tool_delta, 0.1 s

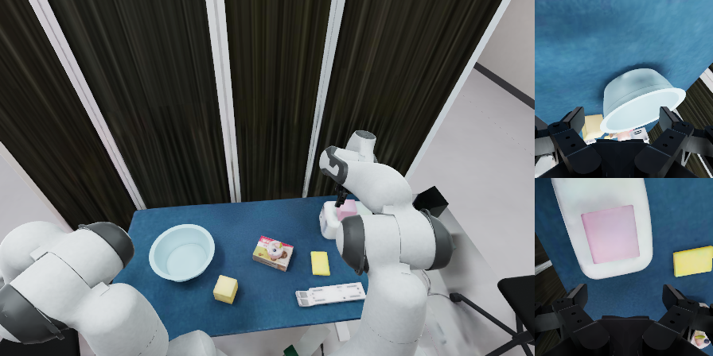R 312 886 742, -9 100 -2, -20 -4 -98, 85. L -522 946 437, 64 68 36, -18 -32 93, 85. Camera 1106, 1 72 69, 100 -2 0

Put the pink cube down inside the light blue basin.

R534489502501506490501 L500500500500500500499
